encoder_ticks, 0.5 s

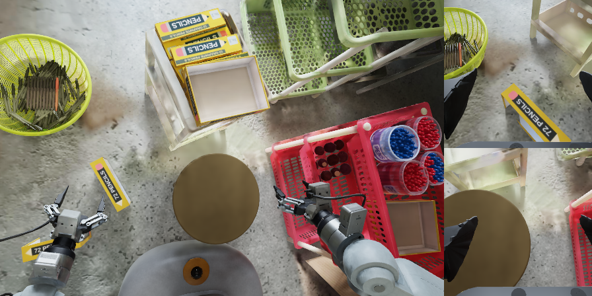R joints -105 -16 84 137 150 -28 62, 416 -216 559, 54 8 -84, 12 -99 -2, 92. L joints 101 -45 -56 -126 -47 34 6, 417 341 411, 79 -20 -58, -25 -97 -2, 92. Camera 442 191 1253, 11 -29 -95, -3 -96 28
853,1867,2999,3604,3754,1725,2755,92,3201,1539,1411,616,1518,2430,2112,92

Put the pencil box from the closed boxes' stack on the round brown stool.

841,1737,3009,3460,3704,1736,2639,92,3201,1539,1411,616,1518,2430,2112,92
